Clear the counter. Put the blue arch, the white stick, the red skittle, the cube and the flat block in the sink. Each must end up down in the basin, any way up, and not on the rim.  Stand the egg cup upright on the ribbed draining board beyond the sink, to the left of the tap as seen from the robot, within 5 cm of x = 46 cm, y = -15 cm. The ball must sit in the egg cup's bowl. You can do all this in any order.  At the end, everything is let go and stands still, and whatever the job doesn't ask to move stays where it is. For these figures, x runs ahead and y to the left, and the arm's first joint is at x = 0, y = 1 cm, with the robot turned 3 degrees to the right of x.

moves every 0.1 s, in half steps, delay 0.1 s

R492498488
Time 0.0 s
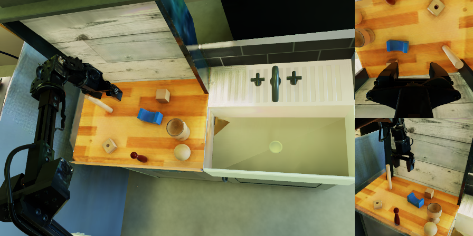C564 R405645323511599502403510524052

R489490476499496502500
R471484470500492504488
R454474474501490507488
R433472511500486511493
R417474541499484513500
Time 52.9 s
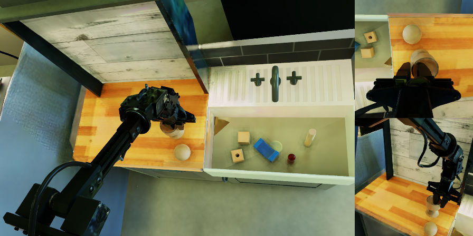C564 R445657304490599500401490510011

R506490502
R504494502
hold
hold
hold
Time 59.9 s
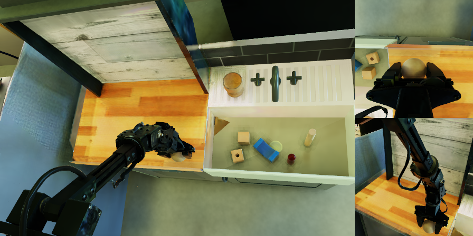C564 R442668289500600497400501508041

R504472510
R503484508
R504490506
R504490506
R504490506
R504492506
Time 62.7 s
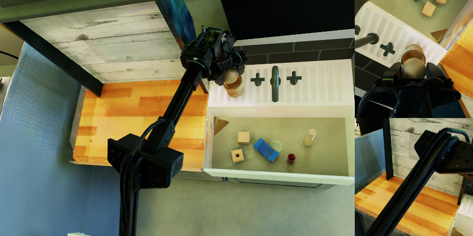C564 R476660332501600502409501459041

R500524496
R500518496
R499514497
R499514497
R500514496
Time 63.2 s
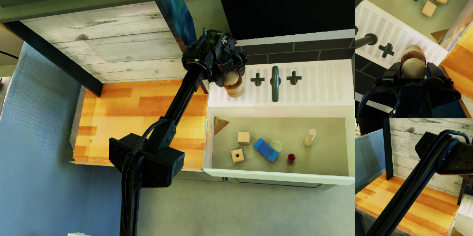C564 R477662332501600501409501459041

R500510496
R498508499
hold
hold
hold
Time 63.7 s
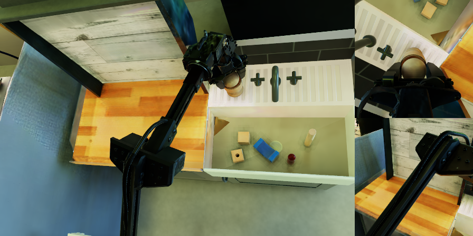C564 R477663332501600500409501459041

hold
R500500500500498500514
R500500500500498500512
R500500500500500500510
hold
hold
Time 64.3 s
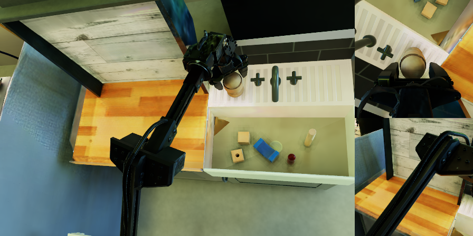C564 R477663332501600500409501459051

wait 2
R499480502
R500458504
R501436503
R502420501
R496416483
R490420467505500498500
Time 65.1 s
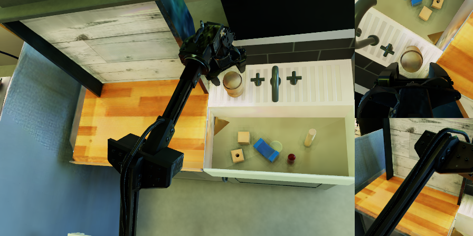C564 R476654331500600498409499459051

R491436470
R497452481
R502474490
R502486494
R503490499
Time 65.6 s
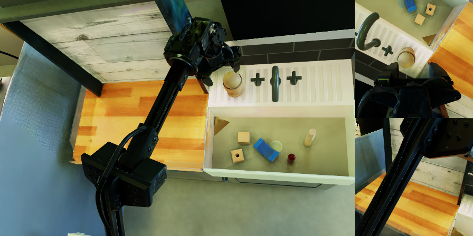C564 R474644326500600499409500459051

R503494499
R503492499
R503492499
R503494499
R503496499
hold
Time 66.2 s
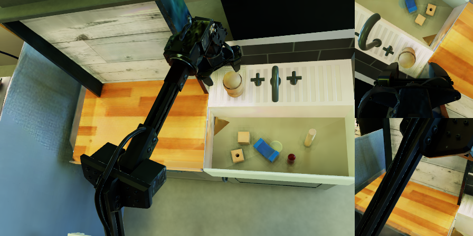C564 R475643326500600500409500459051

hold
hold
hold
hold
hold
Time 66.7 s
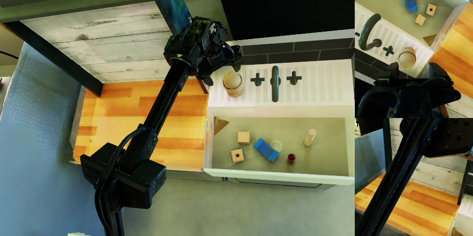C564 R475643326500600500409500459051

hold
hold
hold
hold
hold
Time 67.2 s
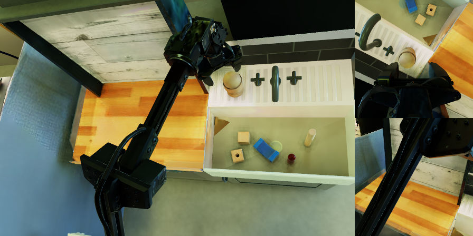C564 R475643326500600500409500459051

hold
hold
hold
hold
hold
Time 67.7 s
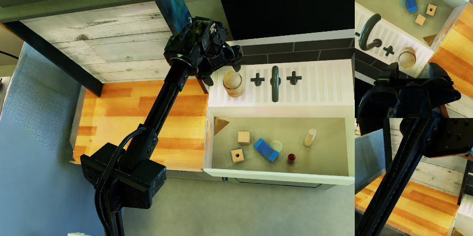C564 R475643326500600500409500459051

done
